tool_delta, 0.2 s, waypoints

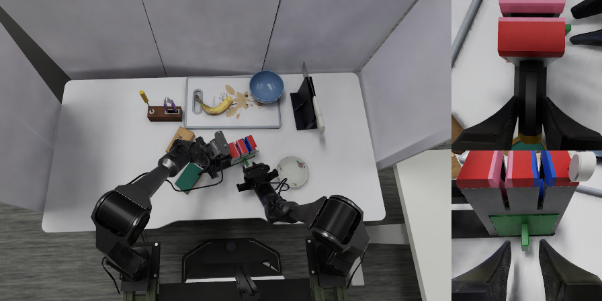R 88 955 236, -31 59 75, 93 0 38, 29. L -34 927 256, 32 94 14, 39 0 -92, 25. Camera 998, 0 95 30, 100 0 0

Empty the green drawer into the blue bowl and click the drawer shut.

R503499518499501501493 L500500500500500500475
